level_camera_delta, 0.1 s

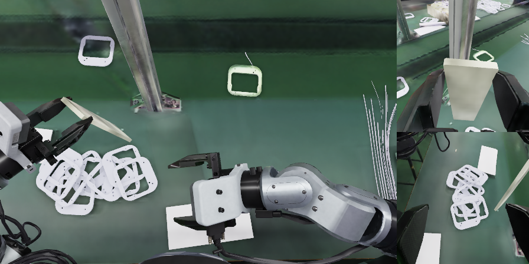R -15 442 26, -87 50 -1, -11 -18 98, 72. L -177 441 149, 67 24 70, 73 -6 -68, 44. Camera 700, 3 97 26, 100 -3 0

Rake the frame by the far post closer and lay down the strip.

R500500500500500500501 L477489527507487491456
